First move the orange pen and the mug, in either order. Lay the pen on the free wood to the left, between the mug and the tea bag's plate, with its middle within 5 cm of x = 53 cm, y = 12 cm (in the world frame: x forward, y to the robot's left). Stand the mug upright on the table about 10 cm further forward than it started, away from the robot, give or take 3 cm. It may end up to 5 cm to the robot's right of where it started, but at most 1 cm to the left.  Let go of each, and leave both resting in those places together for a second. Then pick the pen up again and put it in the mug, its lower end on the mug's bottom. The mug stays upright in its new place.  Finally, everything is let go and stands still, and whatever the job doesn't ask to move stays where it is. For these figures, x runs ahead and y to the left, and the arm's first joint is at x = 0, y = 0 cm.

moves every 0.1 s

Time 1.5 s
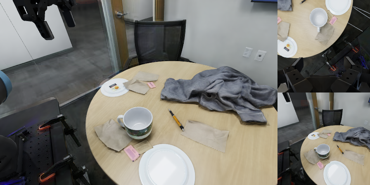C539 R451525341504600502478503402085

R511506503500501500465
R522512506500501500465
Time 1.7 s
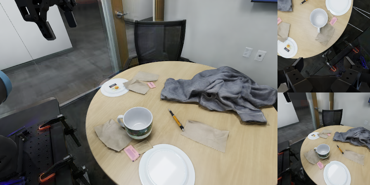C539 R453526342504600502478503403077

R540526511500505500466
R550535513500509501480
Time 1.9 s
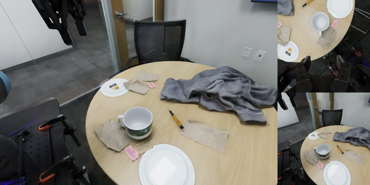C539 R461531344504600502475503403053

R558545515500516501494
R557549515500520502500
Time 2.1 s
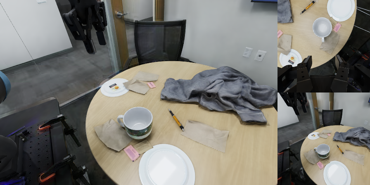C539 R469537346504600502468503405050

R556552516500523501500
R555552515500524502500
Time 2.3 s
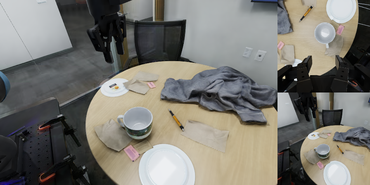C539 R482549349503600501451503413050

R553553515500524501500
R552555514500523502500
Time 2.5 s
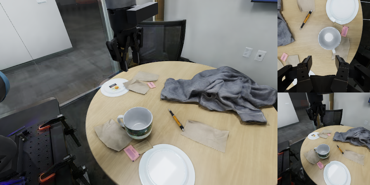C539 R492558352503600501438502421050

R550557514500523501500
R550558514500523502500
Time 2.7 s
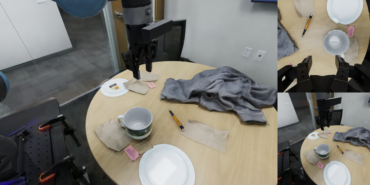C539 R502568355502600500427502431050

R548559514500523502500
R547561513500523502500
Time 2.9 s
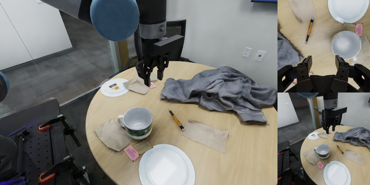C539 R511579357501600500418501443050

R543563512500523501500
R542565512500522501500
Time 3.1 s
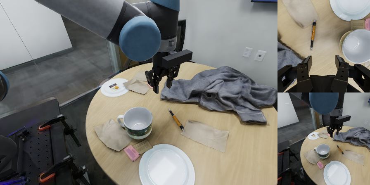C539 R517587359501600500412501453050

R535566511500517501500
R531566509500512501500
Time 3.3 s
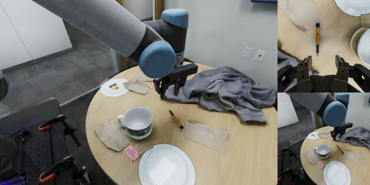C539 R525599361501600500407501464050

R518553506500506501500
R509541504
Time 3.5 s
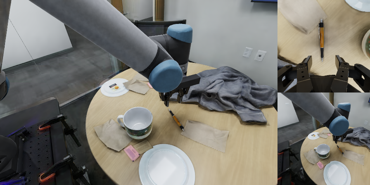C539 R530611362500600500405500469050

R500521502
R499510501
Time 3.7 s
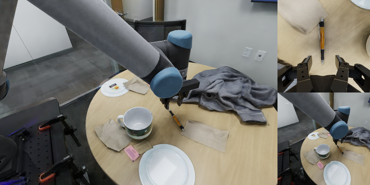C539 R530615362500600500405500469050

R499502501
R498502501
R498502501
R498502501
R498502500
R499501500
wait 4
R501511502
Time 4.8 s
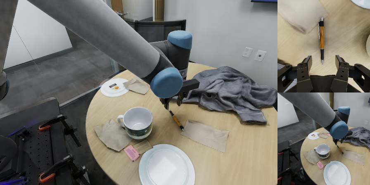C539 R530616362500600500405500469050

R503522504
R503531504
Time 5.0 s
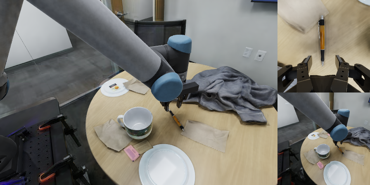C539 R530619363500600500405500469050

R502530502
R501524500
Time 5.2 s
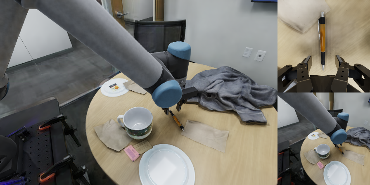C539 R530626363500600500405500469050

R501517500
R501508500
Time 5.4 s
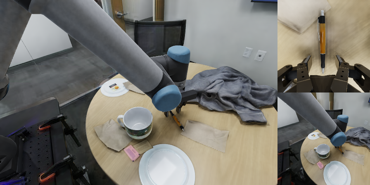C539 R530629363500600500405500469050

R501503500
hold
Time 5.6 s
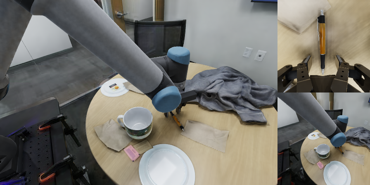C539 R530629363499600500405500469050

hold
R501499500500501500460
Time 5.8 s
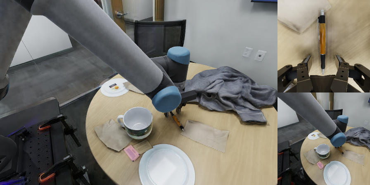C539 R530629363500600500405500469050

R501500500500501500460
R500500500500501500460
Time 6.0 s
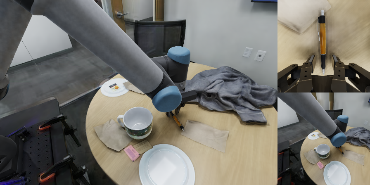C539 R530629363500600500405500470028

R500500500500500500465
R500500500500500500479
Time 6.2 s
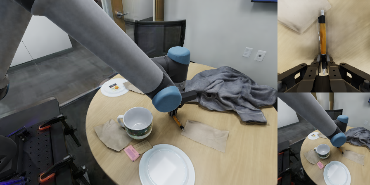C539 R530629363500600500405500470010

R500500500500500500490
R500500500500500500490
R499500500500500500490
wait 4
R499488501
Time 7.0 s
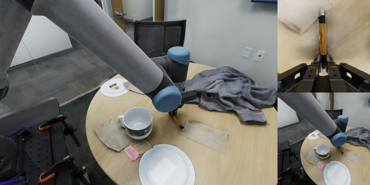C539 R530629363500600500405500470010

R498477501
R490457507500505500490
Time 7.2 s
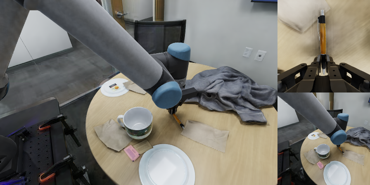C539 R530624364499600500405500470010

R482447513500509500490
R469446523500524500490
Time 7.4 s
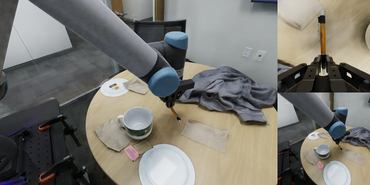C539 R527617365499600500403499475010

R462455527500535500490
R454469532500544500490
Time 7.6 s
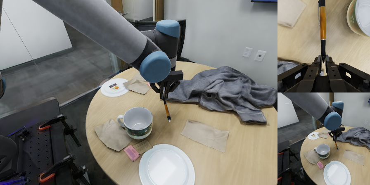C539 R518607372499600500400499502004

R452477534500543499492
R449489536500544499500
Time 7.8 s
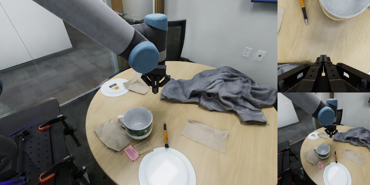C539 R509604378499600500405499530001

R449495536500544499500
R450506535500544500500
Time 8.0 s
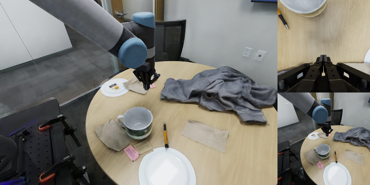C539 R500604384500600500417500556001

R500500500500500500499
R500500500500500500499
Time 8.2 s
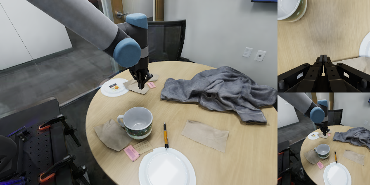C539 R498605386499600500420499560001

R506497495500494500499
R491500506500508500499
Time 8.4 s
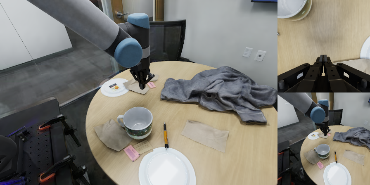C539 R497605386499600500421499561001

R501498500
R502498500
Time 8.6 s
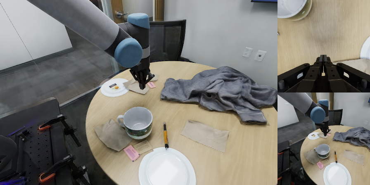C539 R497605386499600500421499561001

R505494490500500499529
R508489481501499499529
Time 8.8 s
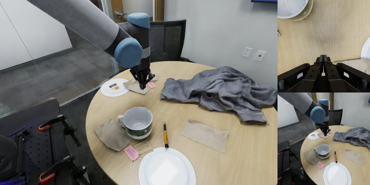C539 R498604384499600500421499561007

R514487462504494498529
R518487449508489498517
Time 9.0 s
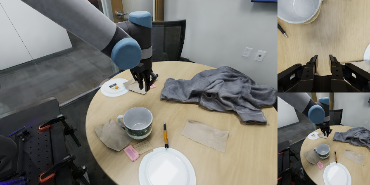C539 R500602378500600503418498557027

R522490437511484497505
R523491435512482497500
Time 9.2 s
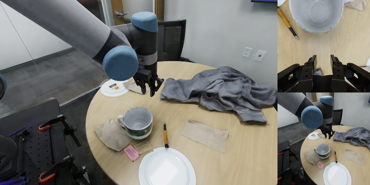C539 R504600366501599510413496548030

R524496434513481496500
R524499434513481496500
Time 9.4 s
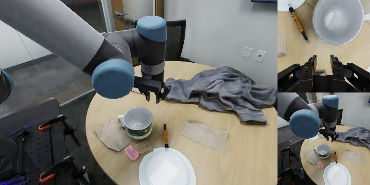C539 R509600354501598519407494537030

R524507435513481496500
R524512435513481496500
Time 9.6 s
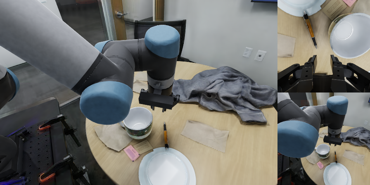C539 R513601342501596527403494525030

R521527448511484497500
R519538460508487498500
